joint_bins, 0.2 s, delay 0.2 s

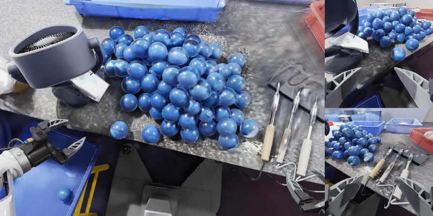R joints -131 -76 150 -122 10 29 72, 251 -400 119, 74 34 -58, 39 -92 -4, 79. L joints 134 -73 -136 -125 -7 24 -66, 268 325 90, 67 -44 -60, -55 -83 -1, 79. Camera 198 8 771, 28 6 -96, 17 -99 -1

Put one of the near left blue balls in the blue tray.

128 128 128 128 128 128 128 255 128 128 134 126 131 126 129 255
